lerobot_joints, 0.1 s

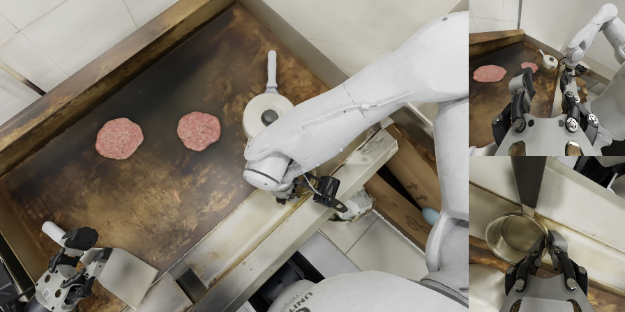R joints 32 -62 -50 -113 -137 -37 -60, 239 -189 2, -37 -18 -91, -42 91 -1, 4. L joints 58 -24 -60 -97 -13 -54 -27, 424 189 242, 24 -97 -1, -90 -23 38, 49. Camera 277 -14 752, 19 -17 -97, -67 -74 0
{"right_j1.pos": 31.8, "right_j2.pos": -62.1, "right_j3.pos": -50.4, "right_j4.pos": -113.5, "right_j5.pos": -137.1, "right_j6.pos": -36.7, "right_j7.pos": -60.1, "right_grip.pos": 4, "left_j1.pos": 58.2, "left_j2.pos": -24.1, "left_j3.pos": -59.9, "left_j4.pos": -96.7, "left_j5.pos": -12.7, "left_j6.pos": -54.0, "left_j7.pos": -27.3, "left_grip.pos": 41}

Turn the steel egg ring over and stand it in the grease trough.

{"right_j1.pos": 32.3, "right_j2.pos": -62.1, "right_j3.pos": -50.3, "right_j4.pos": -113.6, "right_j5.pos": -137.1, "right_j6.pos": -36.5, "right_j7.pos": -60.7, "right_grip.pos": 0, "left_j1.pos": 58.2, "left_j2.pos": -24.1, "left_j3.pos": -59.9, "left_j4.pos": -96.7, "left_j5.pos": -12.7, "left_j6.pos": -54.0, "left_j7.pos": -27.3, "left_grip.pos": 42}
